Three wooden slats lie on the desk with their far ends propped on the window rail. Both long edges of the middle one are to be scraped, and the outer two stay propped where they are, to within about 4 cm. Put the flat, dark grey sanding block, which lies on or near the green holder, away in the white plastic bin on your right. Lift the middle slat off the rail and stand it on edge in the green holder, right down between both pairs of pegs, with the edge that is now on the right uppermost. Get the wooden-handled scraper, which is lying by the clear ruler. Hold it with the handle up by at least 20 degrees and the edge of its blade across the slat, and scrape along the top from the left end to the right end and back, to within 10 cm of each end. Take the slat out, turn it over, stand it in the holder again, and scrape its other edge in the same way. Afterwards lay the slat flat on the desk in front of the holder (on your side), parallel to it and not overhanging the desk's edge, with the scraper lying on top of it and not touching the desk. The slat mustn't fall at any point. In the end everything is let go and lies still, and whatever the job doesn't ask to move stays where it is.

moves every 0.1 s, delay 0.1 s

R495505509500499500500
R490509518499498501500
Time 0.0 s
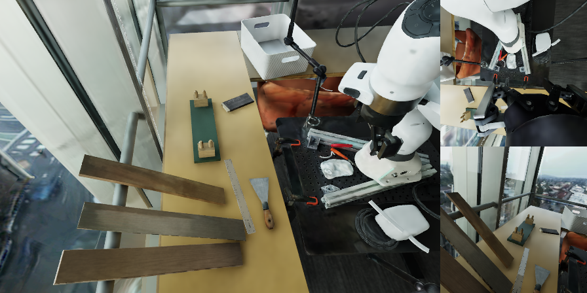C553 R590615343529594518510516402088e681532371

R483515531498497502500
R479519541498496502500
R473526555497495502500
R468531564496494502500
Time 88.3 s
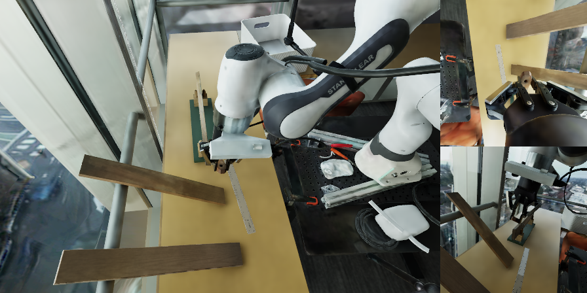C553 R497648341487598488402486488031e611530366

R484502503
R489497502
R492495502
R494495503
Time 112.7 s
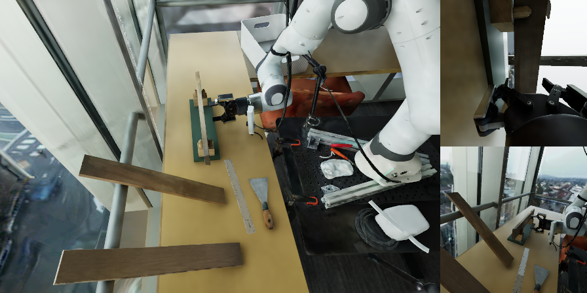C553 R485681432402514486486401499088e587563412

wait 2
R493501500
R486500499501501499500
R477500499
R469501499
R469503500
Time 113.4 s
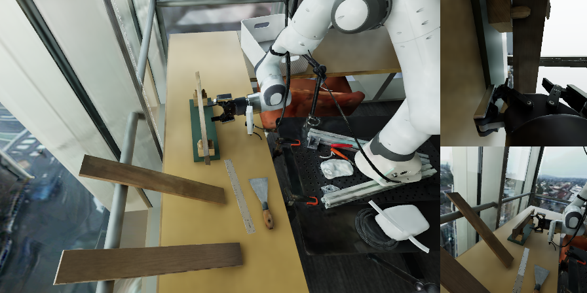C553 R482680431402513486487401499088e587563412

R472506500
R479509501
R485511503
R489512504
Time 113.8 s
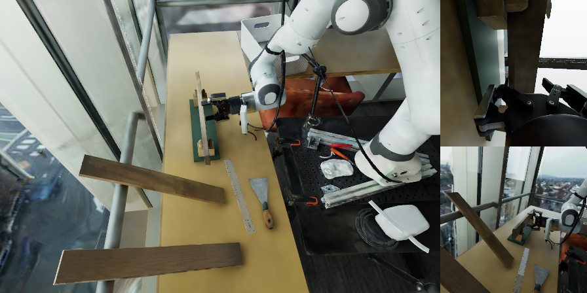C553 R477678430402513486487401497088e586563411

R491512504
R491512504
R491512504
R491512504
R491512504
R491512504
R491512504
R491512504
R491512504
R491512504
R498512505
R504512505
R512515507499502498500
R519517509498502498500
R518516509498502498500
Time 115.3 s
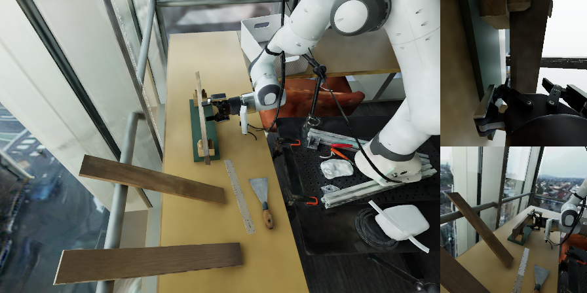C553 R478680431402515486486401497088e585563411

R515513508498502499500
R509508505
R504504503
R502502502
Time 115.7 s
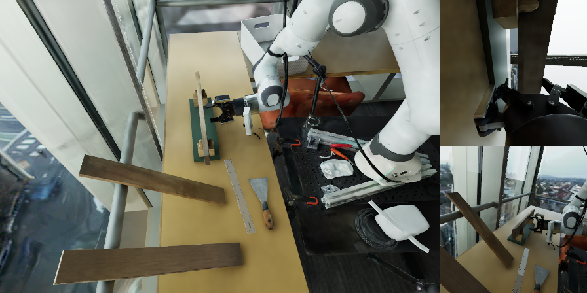C553 R482684432402517488483401498088e585564412

R501501502
R501501502
R501501502
R501501502
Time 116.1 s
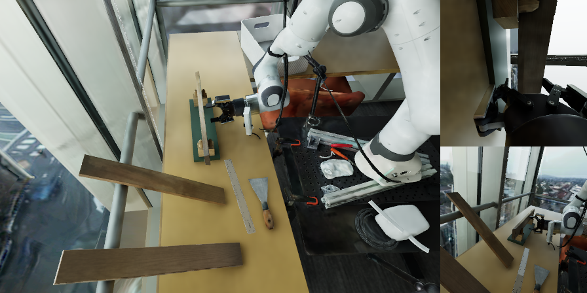C553 R482684432402517488483401498088e585564412

R501502501
hold
hold
hold
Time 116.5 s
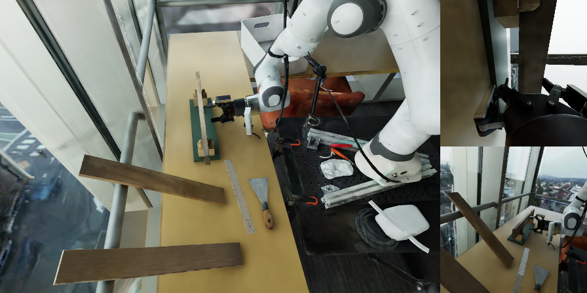C553 R483684433402516488484401499088e585565412

hold
hold
hold
hold
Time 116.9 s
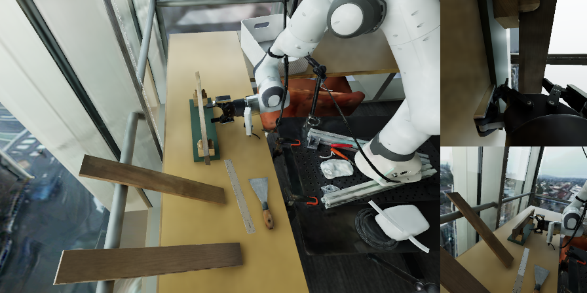C553 R482684433402516488484401500088e585565412

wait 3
R502495500
R504491498500499501500
R506488497
R507487496
R507489496
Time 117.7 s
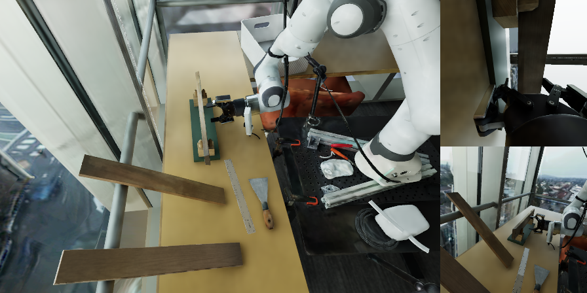C553 R482684433402515488485401499088e585565412

R507490496
R506492496
R506494496
R506495496
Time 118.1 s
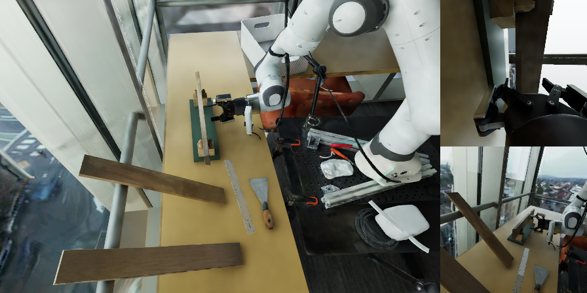C553 R483682433402515488485401499088e586563411

R506495496
R505495496
R503496497
R502497498
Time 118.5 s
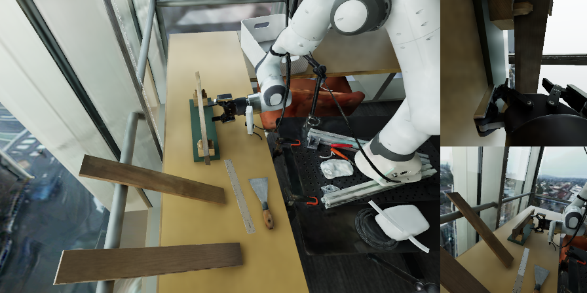C553 R484681432402515488485401500088e586562411

hold
hold
hold
R500502501
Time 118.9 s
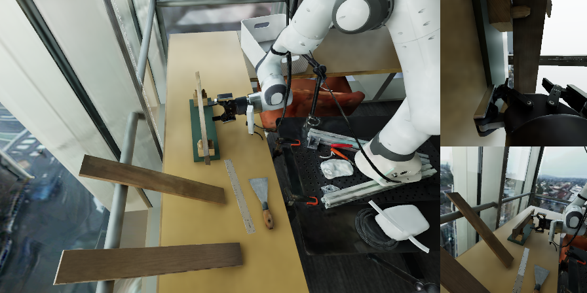C553 R484681432402515487485401499088e587561411

R500502501
R500502501
R499502501
R499502501
R499502501
R499502501
R493503501501499501500
R486503500
R477504499
R469505497
R469506495
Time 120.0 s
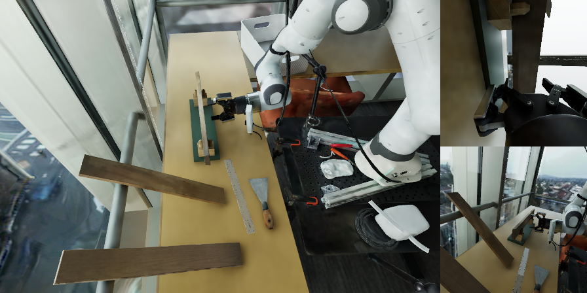C553 R482680432402514487486401499088e586562411

R471508495
R478509497
R485508499
R489508501
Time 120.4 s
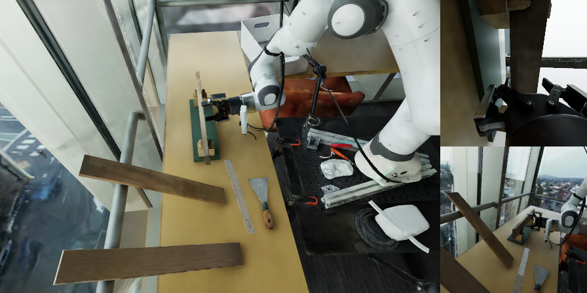C553 R477680431402513485487401498088e584564410

R491507501
R492506501
R492506501
R492505500
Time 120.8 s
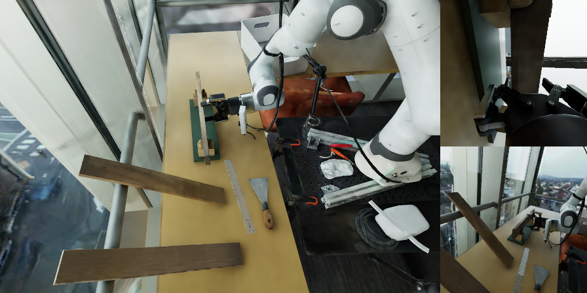C553 R476681431402513485487401498088e584565410

R494504499
R496503499
hold
hold
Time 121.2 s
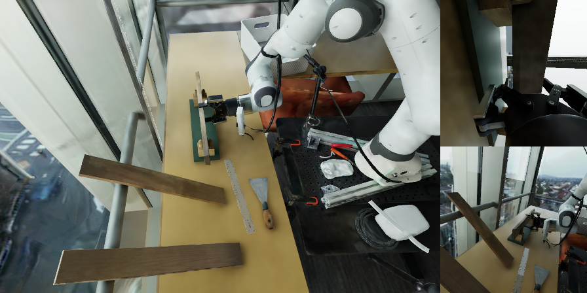C553 R474682431402514486486401498088e583566409

R502499502
R502499501
R502498501
R502498501
R502498501
R502498501
R502498501
R502498501
R502498501
R501498500
hold
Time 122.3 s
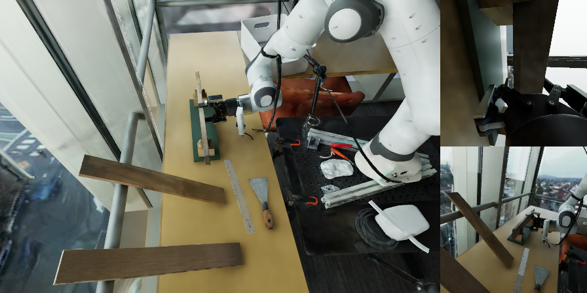C553 R474682431402514487486401498088e583566410

R501499499
R501499499
R501498499501500500460
R501498499501500500460
R501498499501500500460
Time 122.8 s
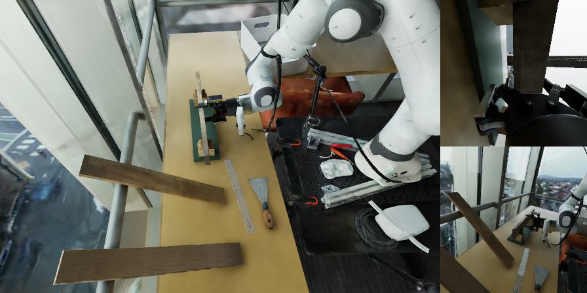C553 R474682431402514487486401498080e583566410

R501499499501500500460
R501500498500500500460
R501500498500500500460
R501499498500500501460
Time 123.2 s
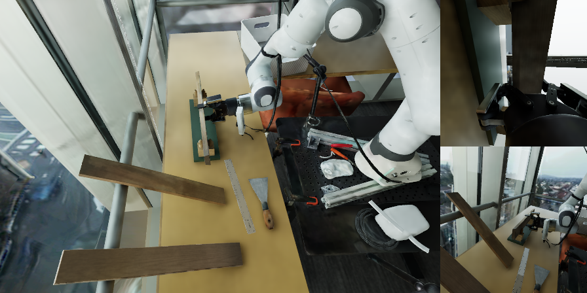C553 R474681431402514487486401498073e583566410

R501498498500500503490
R501497498500500505490
R501496498500500506490
R501491499500500507490
R500487499500499506490
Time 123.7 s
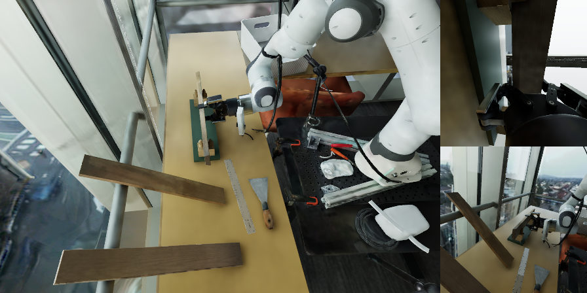C553 R474681431402513487487401499073e583566410

R500482499500499506490
R499478499500499506490
R499473500500499506490
R499468500499499506490
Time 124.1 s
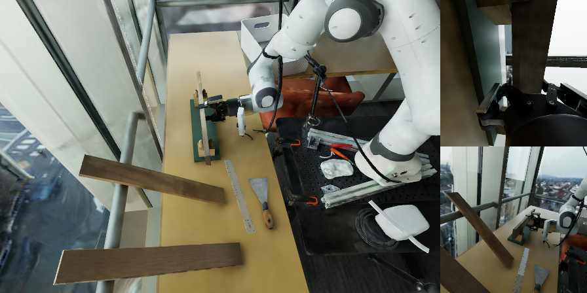C553 R475681431402512487488401498073e583566410

R499460500499499506490
R499453500499499505490
R499454501499499505490
R499456501498499504490
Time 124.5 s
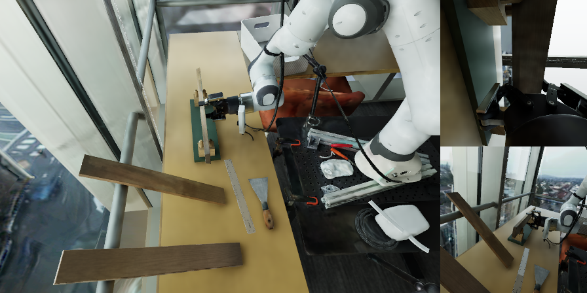C553 R475676431401510487491400497073e584563409

R499466501498499503490
R499476501498499502490
R498483501498499502490
R498487502497499502490
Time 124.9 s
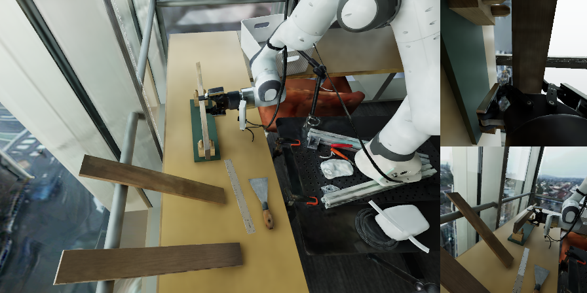C553 R475669430401508487492400497073e587559408

R497487502497499502490
R496486503498499502490
R496487503
R497489502
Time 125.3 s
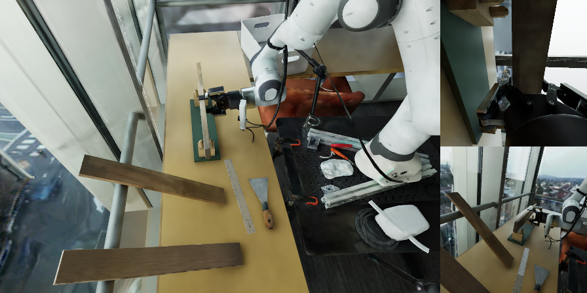C553 R475668431401508487492400498073e587558407

R498493501
R499497500
hold
R499502499
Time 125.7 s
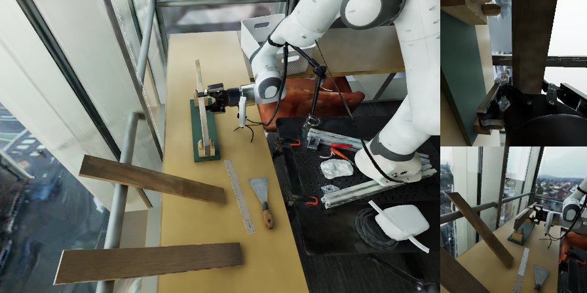C553 R475665431401507486493400499073e588557407

R499503500
R499503500
R499503500
R499503500
R499503500
R499503500
R499503500
R499502501
hold
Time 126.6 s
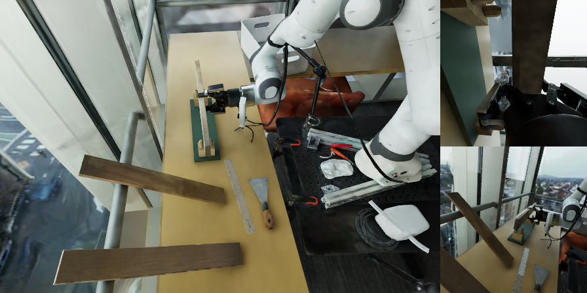C553 R475666431401507486494400499073e588557407

hold
hold
hold
hold
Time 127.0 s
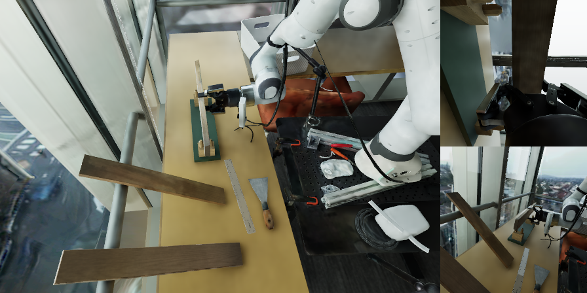C553 R475666431401506486494400499073e588557407

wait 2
R504493499500500496490
R508485500501500492490
R518476500502501481490
R527465500503501472490
R539463499504501464490
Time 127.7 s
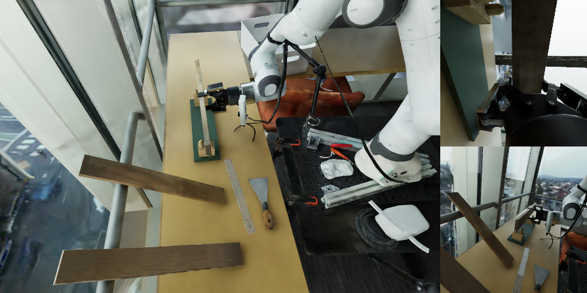C553 R476666433402515486485401497073e590554405

R548464497505501459490
R555476496505502457490
R558490497506503456490
R555503499505504459490
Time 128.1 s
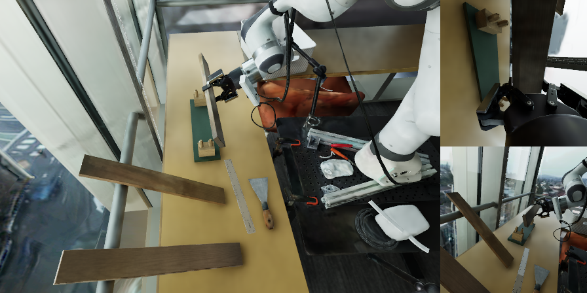C553 R486659434417554486447416492073e599541395

R552512501505504462490
R547516502505504466490
R544517504506504468490
R542514505506504470490
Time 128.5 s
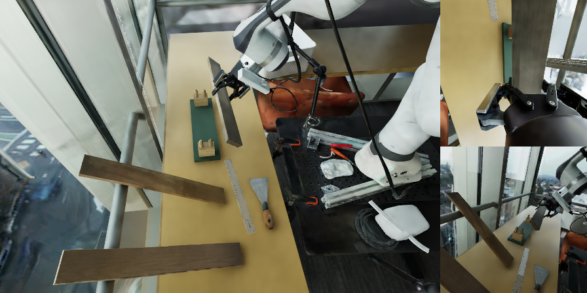C553 R498664434445583489418444488073e602537389

R533507504505504478490
R533506503505504477490
R536513502504503472490
R541521503505503467490
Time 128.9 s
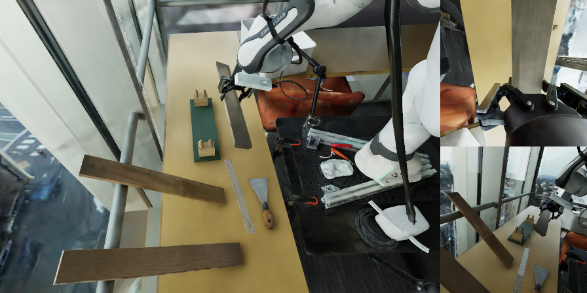C553 R509670435470595494406470487073e601537386

R534538504505503471490
R523553505504502476490
R510564505503501485490
R501570506502501491490
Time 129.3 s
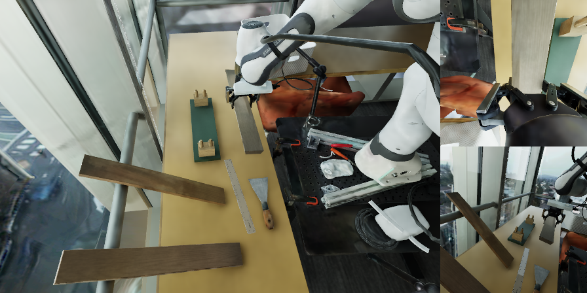C553 R521680435499600498401498488073e595540384

R495563506502501496490
R490554504
R488541502
R488530502500501503490
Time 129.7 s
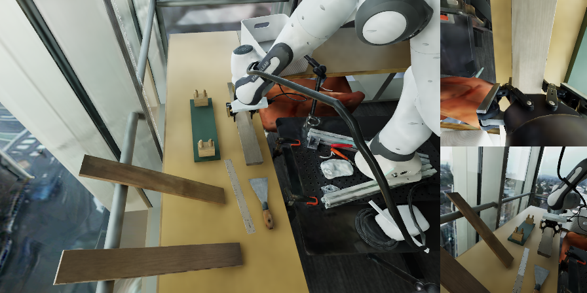C553 R523699436507600500401507487073e584551385

R488519501499501504490
R489511501499501504490
R490504500499501504490
R491502500499500504490
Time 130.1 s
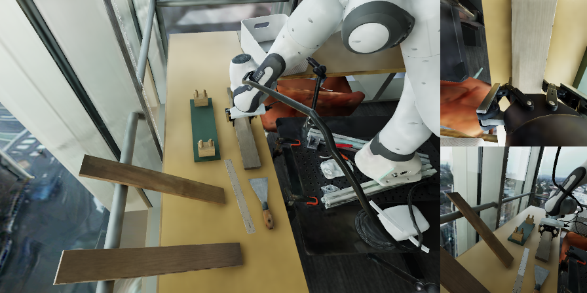C553 R523706436507600501401507488073e580556386

R492502499499500503490
R492502499499500503490
R492502499499500503490
R492502499499500503490
R494502499
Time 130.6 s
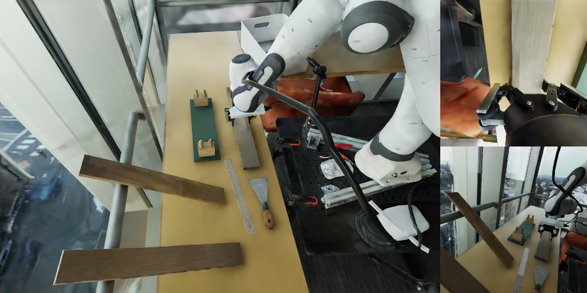C553 R522706436506600501401506489073e580556386

R496501500
R498501500
hold
hold
